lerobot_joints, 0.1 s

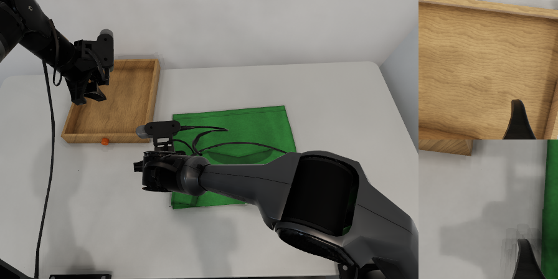R joints 67 132 -93 -32 44 82, 292 119 26, 44 8 -89, 8 -100 -6, 31. L joints 0 108 -92 -11 67 88, 420 262 166, 17 -14 -98, -98 -11 -15, 36. Camera 17 6 621, 49 2 -87, -3 -100 -4
{"right_j1.pos": 67.0, "right_j2.pos": 132.3, "right_j3.pos": -92.7, "right_j4.pos": -32.3, "right_j5.pos": 43.6, "right_j6.pos": 82.1, "right_grip.pos": 31, "left_j1.pos": 0.2, "left_j2.pos": 108.4, "left_j3.pos": -92.0, "left_j4.pos": -11.0, "left_j5.pos": 67.2, "left_j6.pos": 88.1, "left_grip.pos": 36}

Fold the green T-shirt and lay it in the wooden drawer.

{"right_j1.pos": 65.8, "right_j2.pos": 127.5, "right_j3.pos": -94.0, "right_j4.pos": -28.0, "right_j5.pos": 49.1, "right_j6.pos": 73.0, "right_grip.pos": 32, "left_j1.pos": 0.2, "left_j2.pos": 108.4, "left_j3.pos": -92.0, "left_j4.pos": -11.0, "left_j5.pos": 67.2, "left_j6.pos": 88.1, "left_grip.pos": 35}
